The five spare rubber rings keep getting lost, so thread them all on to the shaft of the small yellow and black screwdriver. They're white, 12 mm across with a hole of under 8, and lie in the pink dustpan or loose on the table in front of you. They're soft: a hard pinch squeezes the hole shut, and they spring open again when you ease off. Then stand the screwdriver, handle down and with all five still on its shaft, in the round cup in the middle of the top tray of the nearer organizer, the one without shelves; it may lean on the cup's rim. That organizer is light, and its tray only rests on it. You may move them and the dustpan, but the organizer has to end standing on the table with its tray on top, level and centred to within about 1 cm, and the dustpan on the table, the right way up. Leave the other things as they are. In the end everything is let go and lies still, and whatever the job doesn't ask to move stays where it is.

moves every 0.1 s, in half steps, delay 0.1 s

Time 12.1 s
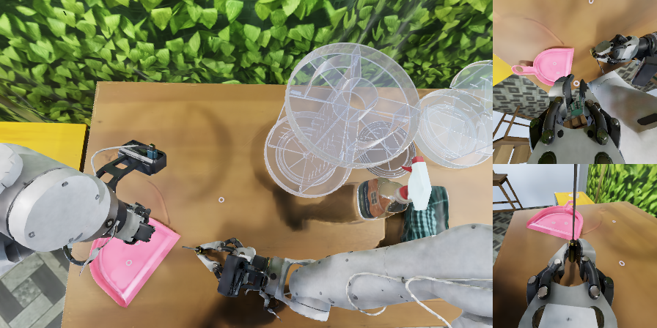C573 R488667246405511530529490595014e581587245 L464635258520597488588477459009e393562213

L510500497
L519498492
L538494481
L553490475
L553492475
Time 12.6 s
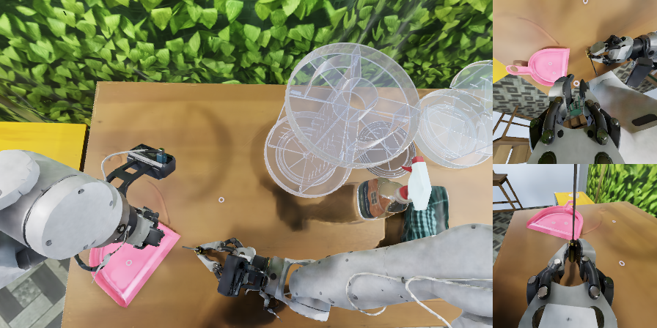C573 R488667246405511530529490595014e581587245 L470634256520597488589477460009e395561215

L546492478
L529496486
L515498492
L506500497e508490499
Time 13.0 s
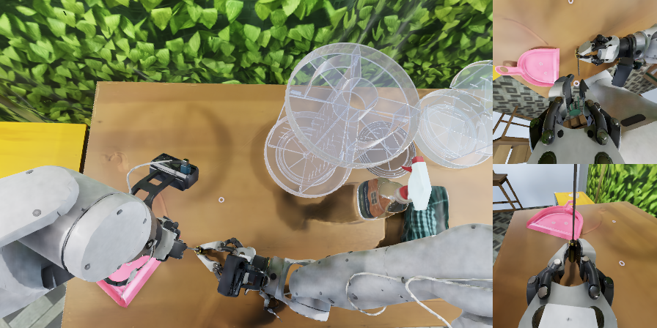C573 R488667246405511530529490595014e581587245 L478633252520597489588477459009e399558217

Le508490499
hold
hold
hold
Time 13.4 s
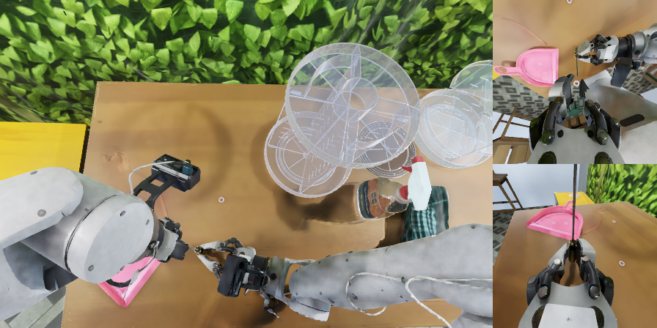C573 R488667246405511530529490595014e581587245 L478633252520597489588477459009e400558217

L500502500
L502506500
L503512496
L503516494
L503520494
L503520496
